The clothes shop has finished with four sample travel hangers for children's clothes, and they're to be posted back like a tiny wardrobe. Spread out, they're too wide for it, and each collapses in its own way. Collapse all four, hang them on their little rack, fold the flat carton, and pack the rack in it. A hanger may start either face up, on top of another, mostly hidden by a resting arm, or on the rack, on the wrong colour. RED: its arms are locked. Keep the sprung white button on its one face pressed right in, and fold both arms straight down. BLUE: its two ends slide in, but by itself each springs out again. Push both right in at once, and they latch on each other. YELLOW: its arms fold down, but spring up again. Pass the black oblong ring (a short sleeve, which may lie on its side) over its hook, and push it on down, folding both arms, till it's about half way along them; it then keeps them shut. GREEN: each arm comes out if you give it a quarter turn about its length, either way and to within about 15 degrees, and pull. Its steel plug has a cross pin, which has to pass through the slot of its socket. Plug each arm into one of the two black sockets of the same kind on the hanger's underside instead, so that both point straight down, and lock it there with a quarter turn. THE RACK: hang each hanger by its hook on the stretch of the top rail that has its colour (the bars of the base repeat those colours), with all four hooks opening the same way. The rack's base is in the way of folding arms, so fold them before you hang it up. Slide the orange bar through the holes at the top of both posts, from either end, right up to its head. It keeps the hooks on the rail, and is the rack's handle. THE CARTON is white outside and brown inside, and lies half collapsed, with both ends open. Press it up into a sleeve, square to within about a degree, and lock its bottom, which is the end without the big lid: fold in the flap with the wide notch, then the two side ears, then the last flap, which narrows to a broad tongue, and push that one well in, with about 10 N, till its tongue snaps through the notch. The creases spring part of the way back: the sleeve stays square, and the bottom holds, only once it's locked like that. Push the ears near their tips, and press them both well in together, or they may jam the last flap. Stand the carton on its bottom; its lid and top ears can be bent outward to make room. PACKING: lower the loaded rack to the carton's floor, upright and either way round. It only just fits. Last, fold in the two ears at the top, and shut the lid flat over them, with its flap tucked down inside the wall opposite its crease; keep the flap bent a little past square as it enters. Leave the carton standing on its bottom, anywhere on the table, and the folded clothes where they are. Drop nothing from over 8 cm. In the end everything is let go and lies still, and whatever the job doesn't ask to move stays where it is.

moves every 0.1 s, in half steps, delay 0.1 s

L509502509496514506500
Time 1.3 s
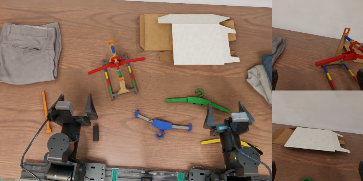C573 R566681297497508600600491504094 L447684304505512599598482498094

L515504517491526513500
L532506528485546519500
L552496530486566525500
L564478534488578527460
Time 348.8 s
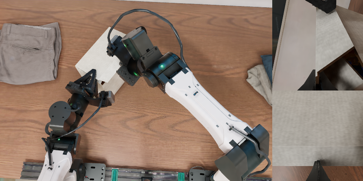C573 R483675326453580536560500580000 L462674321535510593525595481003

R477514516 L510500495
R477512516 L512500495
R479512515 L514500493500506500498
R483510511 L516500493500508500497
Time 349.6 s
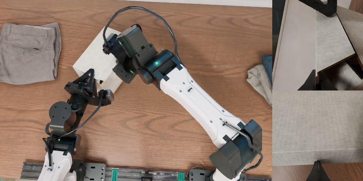C573 R480675328453581536560500580000 L461674321531510595526595482003

R490508507 L516500493500510500497
R494504504 L516500495500510500498
R496502502 L514502495500510500498
L514502495500508500497
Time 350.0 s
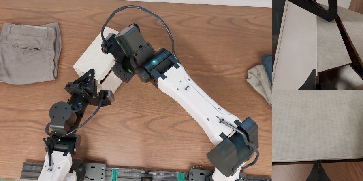C573 R479677329454581535560500580000 L461674321531510595526595482003

R496498500 L512502495500508500497
R496492500 L512502497500508500497
R498490500 L512502497500508500498
R498490500 L512502497500508500497
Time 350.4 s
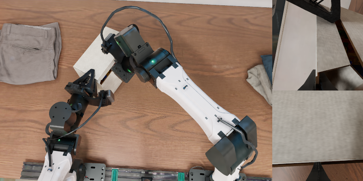C573 R479678329455582535561499579000 L461674321531510595526595482003

R498490500 L512502497500508500497
R498490500 L510502497500506500497
R498490500 L510502497498506500497
R498490500 L510502495498506500497
R498492498 L510502497500506500497
R498492498 L510502497500506500497
R498492498 L510502495498506500497
R498492498 L510502495
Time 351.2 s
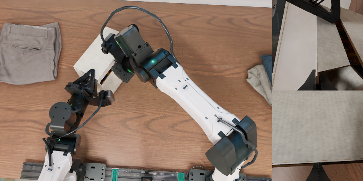C573 R479678329455582535561499579000 L461673321532509594526595482003

R498492498 L510500497
R498492498 L510500497
R498492498 L508500497
R498492498 L510506495502506506497
R498492498 L512510495507506512497
R498492500 L512516495511504517497
R498492500 L510518495511502519497
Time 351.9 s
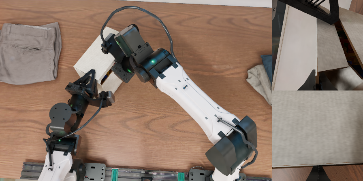C573 R480678329455582535561499579000 L462674321533508594524596484003

R498492500 L508520497511500521497
R496490500 L506522498512500525497
R496490500 L504520500508500524497
R494490500 L502518500503498520497
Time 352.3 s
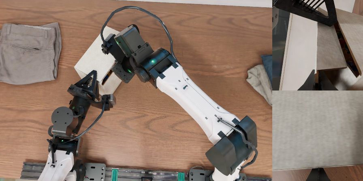C573 R480678329456583535561499579000 L463674320534502594520598491003

R494490500 L500518500501498518497
R494490500 L500518500501498518497
R494490500 L500518500501498518497
R494490500 L500518500501498518497
R494490500 L500518500501498518497
R494490500 L500518500501498518497
R494490500 L500518500501498518497
R494490500 L500518500501498518497
R494492500 L500518500501498518497
R496492500 L500518500501498518497
R496490500 L500518500501498518497
R494492500 L498512500495498510497
R494492500 L496506502488498503497
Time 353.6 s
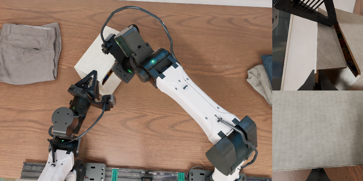C573 R480678329456583535561499579000 L463674320534501594519598491003

R496492500 L496502504488498501497
R500494498 L494496504488500495497
R504496496 L494490506485500489497
R506498494 L494490506485500485497
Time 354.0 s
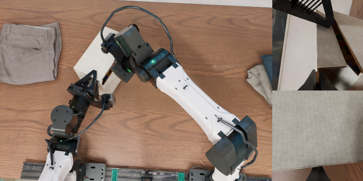C573 R479677330454581536561500579000 L463674320534506594521597486003

R511502491 L498492504489500491497
R517508489 L502494504494502494497
R517510489496502494500 L502498504
R517512489496502494500 L502498504
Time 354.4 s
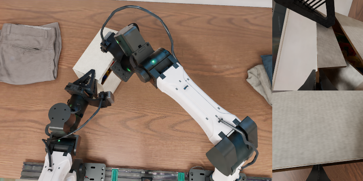C573 R478676330452580536560500580000 L462673320533508594526595483003

R517512489496502494500 L502496502
R517512489496502494500 L504496502
R517514489496502494500 L502496502
R515516489496502494500
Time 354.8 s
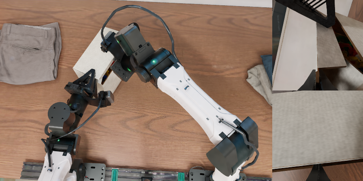C573 R478676330452580537560500580000 L462672321534508594527595482003

R513516491496502494500
R512518493496502494500
R510520495496502494500 L496502502
R508518497496502494500 L496502502
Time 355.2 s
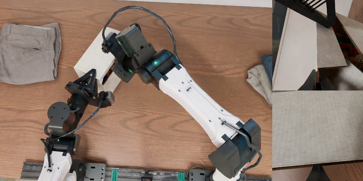C573 R479675329452580537560500580000 L463672320536508593526595482003

R506518500498502494500 L494504502
R506516500 L494504502
R504514502 L494504502
R504510504 L494504502
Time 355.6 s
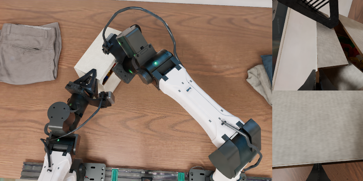C573 R480676328453580536560500580000 L463672320537508593525595482003

R502508504 L494504502
R502508504 L494504502
R502508504 L494504502
R502506504 L494504502
R502506504 L494504502
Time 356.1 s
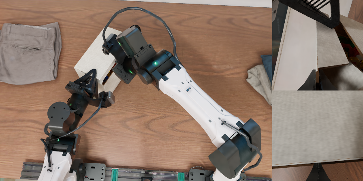C573 R480676328453581536560500580000 L463672320537508593525595482003

R502506504 L494504502
R500506502 L494504502
R500504502 L494504502
R500506502 L494502502
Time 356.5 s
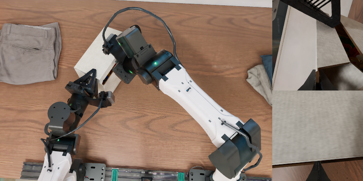C573 R480676328453581536561500579000 L463672320536508593526595482003

R500504502 L496502502
R500504502 L496502502
R498504500
R498504500
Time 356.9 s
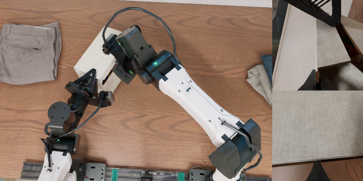C573 R480677328454581536561500579000 L463672320535508593527595481003

hold
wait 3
L500504498504500506497
L502508498507500512497
L502514498507500516497
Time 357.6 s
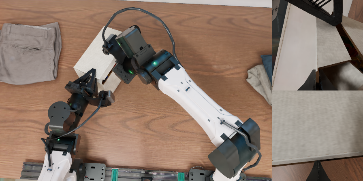C573 R480677329454581536561499579000 L463672321535508593526595482003

L502516496509500515497
L502516494509500517497
L504516494509498517497
L504516494509498517497
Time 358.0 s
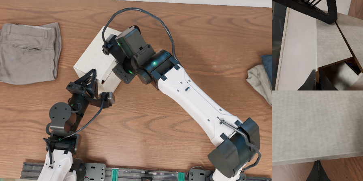C573 R480678329455582536561499579000 L463674321535507594520597485003

R500496500 L502516494509500517497
R498496500 L502514496507500516497
R498496500 L502512496505500516497
R498496500 L500512496505500516497
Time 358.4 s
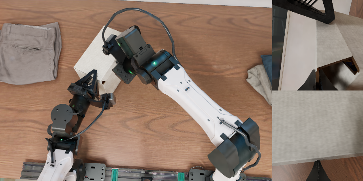C573 R480678328455582536561499579000 L463674321534505594518598488003

R498496500 L500512496505500516497
R498496500 L500512496505500516497
R498496500 L500512496503500516497
R498496500 L500512496503500514497
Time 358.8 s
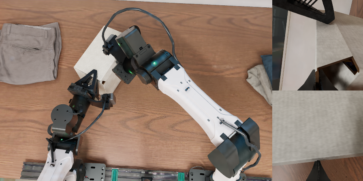C573 R480678328455582536561499579000 L463674321534505594518598489003

R498496500 L500510496503500514497
R498496500 L500510496503500514497
R498496500 L500510496503500514497
R498496500 L500510496503500514497
R498496500 L500510496503500514497
R498496500 L500510496503500514497
R496496502 L500510496503500514497
R494496502 L502510494503500514497
R492496505 L502510494503500514497
R490496505 L502510494503500514497
R488496507 L502510494503500514497
R486496507 L502510494503500514497
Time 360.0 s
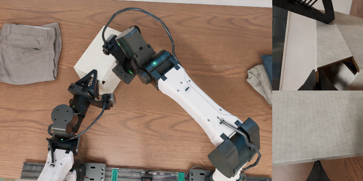C573 R480678328455582536561499579000 L463674321534505594517598489003

R487494509 L504510494503500514497
R483494509 L504508494503500514497
R485494509 L502508494503500514497
R485496509 L504508494505502514497
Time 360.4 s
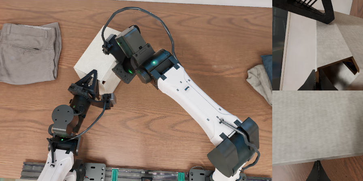C573 R480678329455582536561499579000 L463674321533505594517598489003

R485496509 L504508494505502514497
R485496509 L504510494503502512497
R485496509 L504512494501502512497
R485496509 L504512496501504512497
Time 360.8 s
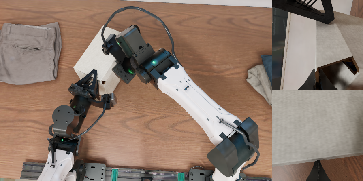C573 R480678329455582535561499579000 L463674321532504594517598490003

R486496507 L504508496503504512497
R488496507 L504508494503504512497
R488496507 L506510494501506512497
R488496507 L506510494503506512497
R488496507 L506508496503506512497
R488496507 L506510494503506512497
R488496507 L506512494501506512497
R488496507 L506512494501506512497
R488496507 L506510494501506512497
R488496507 L506508496503506512497
R488496507 L506508496503506512497
R488496507 L504506496501506508497
R488496507 L504504496496506502497
R488496507 L504500496496506500497
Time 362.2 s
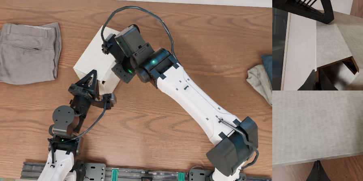C573 R480678329455582535561499579000 L463674321532504595517598490003

R488496507 L506496496496506498497
R490496507 L506496498496506496497
R492498507 L508494497496506494497
R494498506 L508494497498508494497
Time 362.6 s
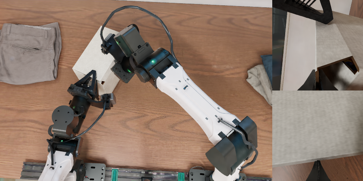C573 R479677329454582535561500580000 L462674320531505595517598489003

R494498506 L508494497498508496497
R494498506 L508494497498508496497
R496498506 L510494497498508496497
R496498506 L512496497500508500497
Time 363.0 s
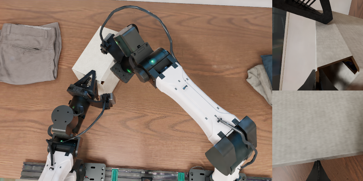C573 R479677329454582535560500580000 L462674320531506595517598488003

R498498506 L512500497502508504497
R498498506 L514504497505508510497
R498498506 L514508497507508514497
R498498504 L514512497505508514497
R498500504 L514512495503508512497
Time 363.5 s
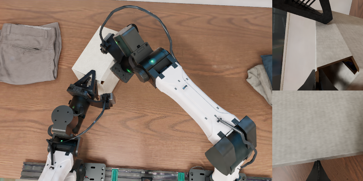C573 R479677329454582535561500580000 L462674321531505595517598489003

R498500504 L512512495503508512497
R498500504 L512512495503508510497
R498500504 L514512495501508510497
R498500504 L514512495501508510497
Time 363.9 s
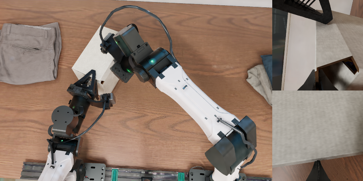C573 R479677329455582535561500579000 L462674321531504595516598490003

R498500504 L512510495501508510497
R498500504 L512510495501508510497
R498500504 L512510495501508510497
R498500504 L512508495503508510497
R498500504 L512508495503508510497
R498500504 L512512495501508510497
R498500504 L512512495501508510497
R500500502 L508508497498506506497
R500502502 L504506500498506500497
R502504500 L498500502498504496497
R504504498 L494498504495502492497
R506510498 L492496505495502488497
R508514493 L490492507495502484497
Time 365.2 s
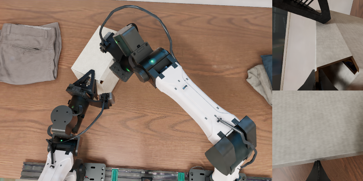C573 R478676330453581537561499579000 L461674321530505595518598489003

R508518493 L492492507495502486497
R509522491496500494500 L496492504495502488497
R509524489494500494500 L498492504497500490497
R505524492494500494500 L498492504497500490497
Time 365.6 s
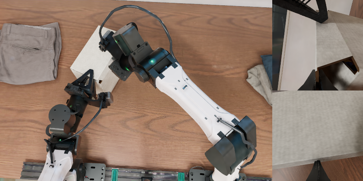C573 R477675331452579538561499579000 L460675321531505595520597488003

R504524494494500494500 L498492504497500490497
R500524494494500494500 L500492502497500490497
R498524496494500494500 L500492502499500490497
R498524496494502494500 L504490502499502492497
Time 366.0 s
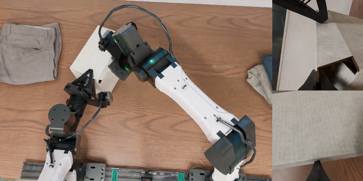C573 R477675331452579538561499580000 L460675321530506595521597487003

R498524496494502494500 L506492500500502494497
R494524498494502494500 L506490500
R494524498494500494500 L506492500
R496524496496500494500 L506492500
